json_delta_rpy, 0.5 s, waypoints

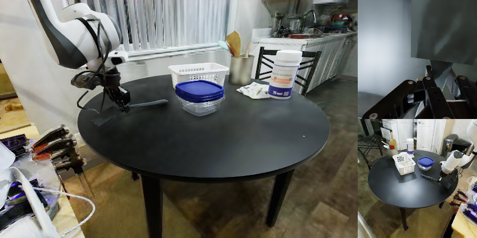R 409 46 39, 26 -2 -96, -14 99 -6, 23. Camera 137 -560 314, 60 65 -46, 73 -69 -2

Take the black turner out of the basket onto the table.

{"arm": {"position": {"x": -0.7, "y": 0.9, "z": -15.8}, "rotation": {"roll": 0.3, "pitch": 0.2, "yaw": 0.1}, "grip": 0.00}}
